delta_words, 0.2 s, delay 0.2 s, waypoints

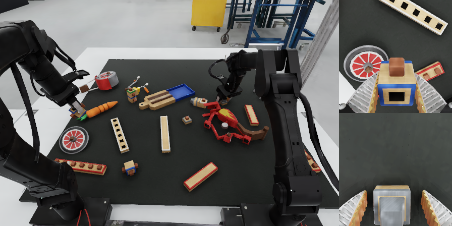R 262 548 722, -11 97 23, 90 0 43, 53. L -302 364 450, 15 97 21, 80 1 -60, 31. Camera 566, -1 66 76, 100 1 0

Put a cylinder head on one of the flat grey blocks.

R tipaway 0 close 53 L near 1 tipnear 1 close 31
